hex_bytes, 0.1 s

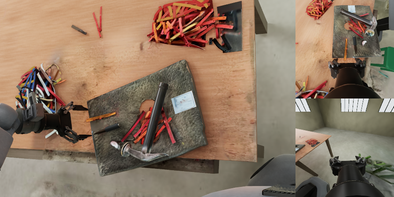R 428 620 126, -24 59 78, 95 -2 31, 90. L -684 861 143, 32 94 6, 24 -2 -97, 90. Camera 874, -46 86 20, 88 47 0

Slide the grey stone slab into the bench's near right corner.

8008008008008008000008637DA8267E882B82A010
